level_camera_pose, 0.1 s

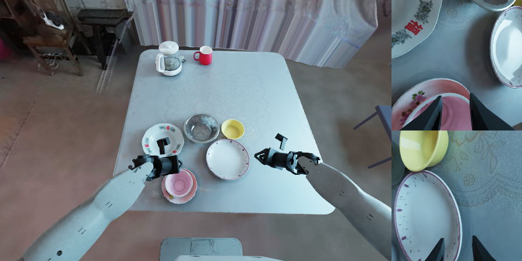R 295 790 326, -49 76 44, 82 57 -8, 28. L -58 756 273, 44 83 36, 89 -46 -2, 29. Base. Head 0 60. Camera 866, 2 87 50, 100 -2 0
R574698331451576544582557492028 L485689318544583536589454498029 B500500500 E500500

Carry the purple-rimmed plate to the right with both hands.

R574698331451575544581557492030 L494690326549580536586449496030
